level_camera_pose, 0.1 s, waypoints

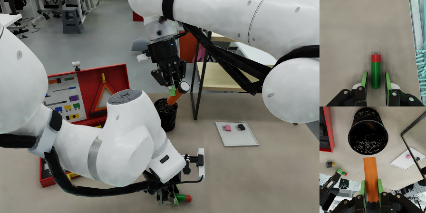R 66 399 596, 30 89 -35, 76 0 65, 26. L 52 568 332, 34 94 -3, -11 0 -99, 30. Camera 582, 2 61 79, 100 -3 0
R516600399530589465576500565026 L513642333534594497489500401030

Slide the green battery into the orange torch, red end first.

R517600399530588465576500565000 L513642333534594497489500401000
